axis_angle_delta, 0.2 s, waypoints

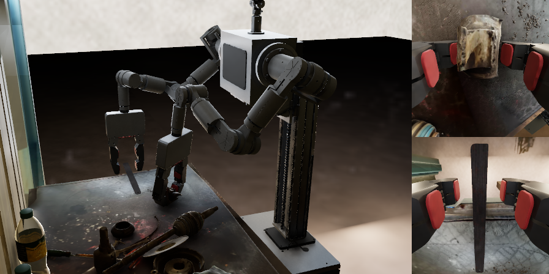R 564 -348 0, 1 0 -100, -100 0 -1, 92. L 457 36 20, 10 -14 -99, -79 -61 0, 59. Base. Camera 813 1572 856, -30 -89 -34, -95 32 0

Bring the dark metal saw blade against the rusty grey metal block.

right rotation: 0.09 0.70 0.70 0.1; gripper: 8.7
left position: 0.0 0.0 0.0; gripper: 4.8
base: 0.0 0.0 0.0
